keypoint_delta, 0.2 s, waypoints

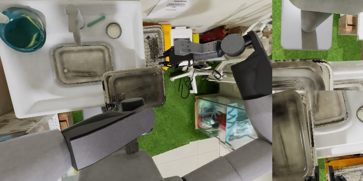R 245 583 30, -61 78 -15, 2 20 98, 16. L 43 590 -150, -14 99 -10, -98 -15 -12, 18. Camera 738, 22 96 -16, 98 -22 0

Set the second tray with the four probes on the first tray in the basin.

R501514487492495499488492508 L500500500518503502483497498
